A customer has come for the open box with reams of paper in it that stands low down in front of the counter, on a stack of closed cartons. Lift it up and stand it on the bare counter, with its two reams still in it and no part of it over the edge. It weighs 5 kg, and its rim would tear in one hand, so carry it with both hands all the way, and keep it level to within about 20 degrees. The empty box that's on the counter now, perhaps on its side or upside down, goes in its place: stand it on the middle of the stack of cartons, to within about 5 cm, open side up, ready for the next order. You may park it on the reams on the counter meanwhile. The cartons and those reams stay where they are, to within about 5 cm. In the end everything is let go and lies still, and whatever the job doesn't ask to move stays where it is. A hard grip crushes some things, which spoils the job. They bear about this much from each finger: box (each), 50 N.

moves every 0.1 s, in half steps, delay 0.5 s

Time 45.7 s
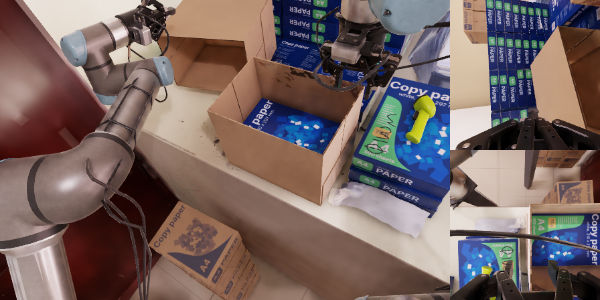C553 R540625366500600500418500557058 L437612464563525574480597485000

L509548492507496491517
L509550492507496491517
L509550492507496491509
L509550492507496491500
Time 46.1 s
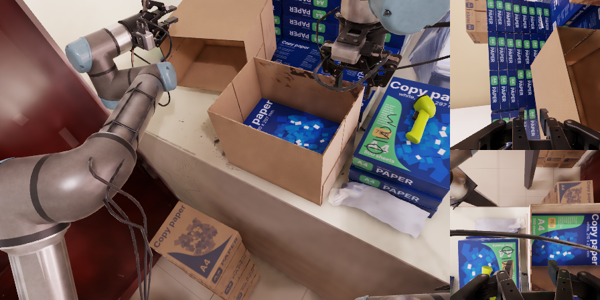C553 R540625366500600500418500557058 L438615464563522574482597487034

L508550490507496491500
L508548490507496491500
L509546494507498491500
L510542496507498491500
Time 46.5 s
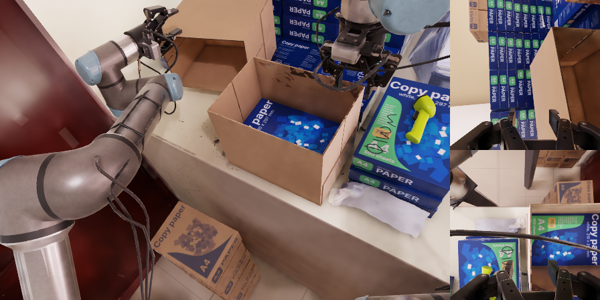C553 R540625366500600500418500557058 L439620463563517576486598489056

L510538498507498493500
L510536500505498493500
L508532501505496493500
L508530501503496495500
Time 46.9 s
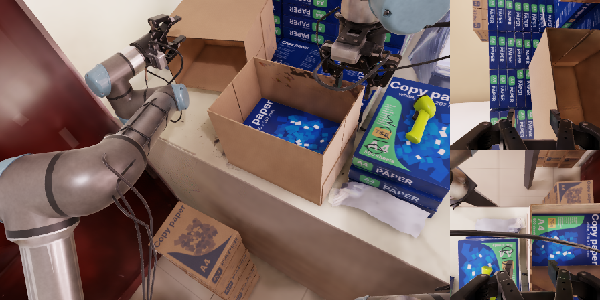C553 R540625366500600500418500557058 L440626462562512578490599492057

L506526501503498495500
L506524501503498495500
L506522501
L506520501503498495500
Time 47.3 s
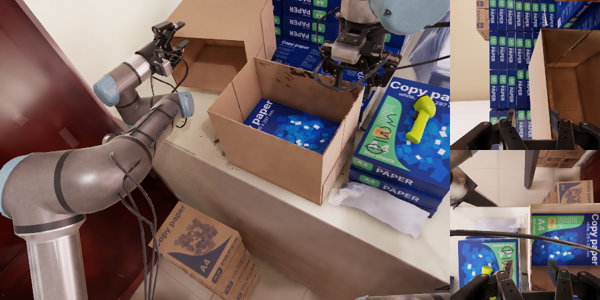C553 R540625366500600500418500557058 L441630462562508578493600495057

L504518501
L504516501
L504514501
L504512499502498498500
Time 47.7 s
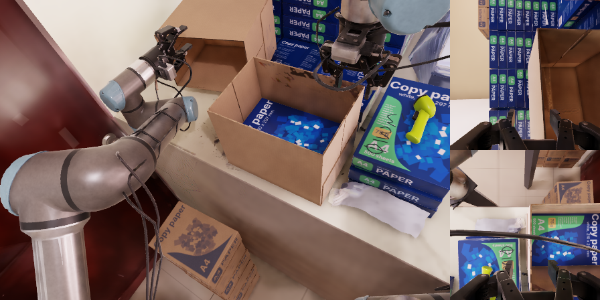C553 R540625366500600500418500557058 L442633462561506579496600496057

L502510500
L502510500
L502512500502500498500
L502512500
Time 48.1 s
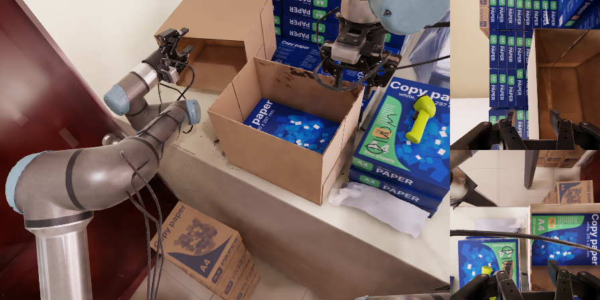C553 R540625366500600500418500557058 L443635462560504580497600497057

L502512502
L502510502502500498500
L504508501
L504508499
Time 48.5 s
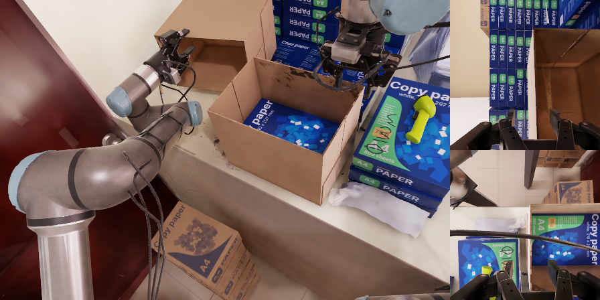C553 R540625366500600500418500557058 L443636462560503580498600498057

L504508499502498498500
L502508500
L502508500
L500508500
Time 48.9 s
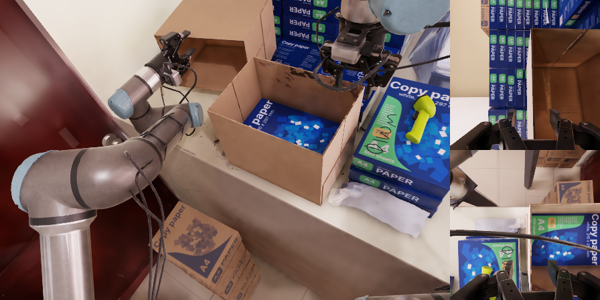C553 R540625366500600500418500557058 L443638462560502580499600499057

L500506500
L500506500
L500504500
hold
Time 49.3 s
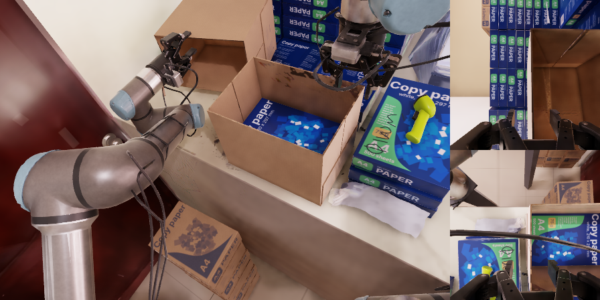C553 R540625366500600500418500557058 L444638462560501580500600500057

hold
hold
hold
hold
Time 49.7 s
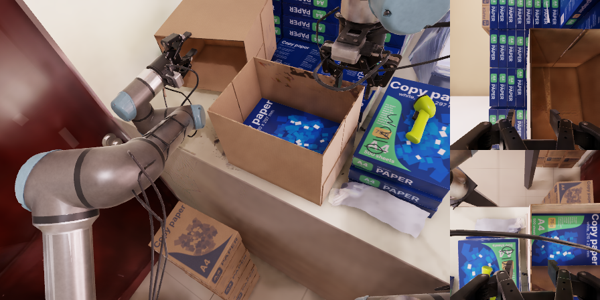C553 R540625366500600500418500557058 L444639462559500580500600500057

L506498511
L512498520
L515496528
L518496531502498500500
L518496531
L517496529
L515496528
L512496524
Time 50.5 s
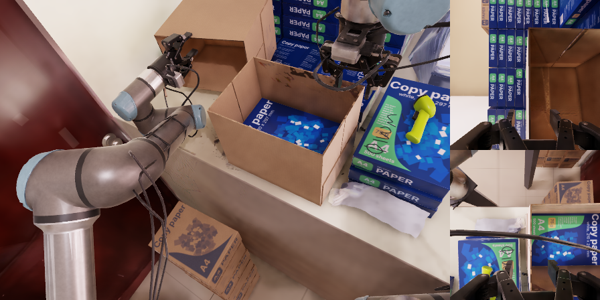C553 R540625366500600500418500557058 L445639463559501580500600499057

L510496523
L510496521
L509496519
L507498517
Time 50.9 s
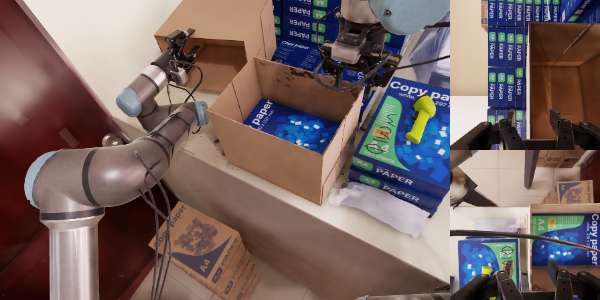C553 R540625366500600500418500557058 L447639467559500581500600500057

L507498515
L507498515
L506498513
L504496513
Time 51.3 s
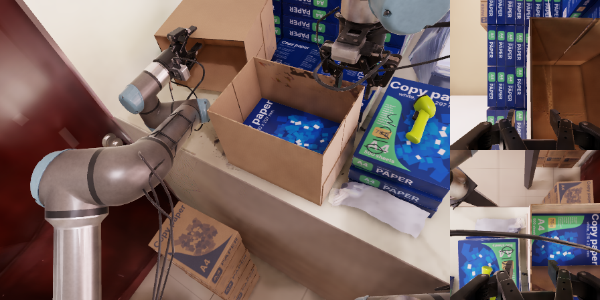C553 R540625366500600500418500557058 L448639469559500581500600500057

L504496511
L504496510
L504498510
L504498510
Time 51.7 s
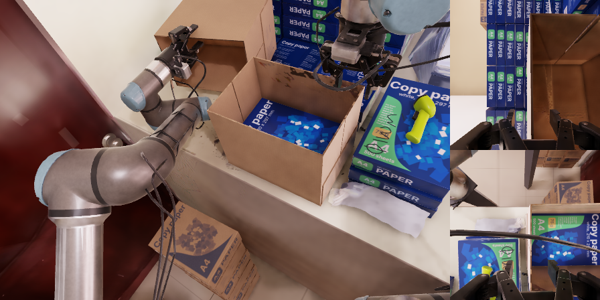C553 R540625366500600500418500557058 L449639471559500581500600500057

L504498510
L504498510
L503498508
L503498508
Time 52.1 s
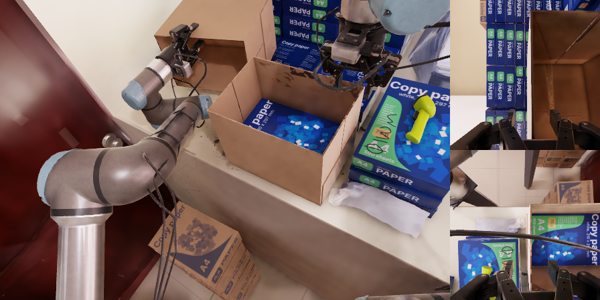C553 R540625366500600500418500557058 L449639472559500581500600500057

L503498508
L503496508
L503496508500498500460
L503496508500498500460
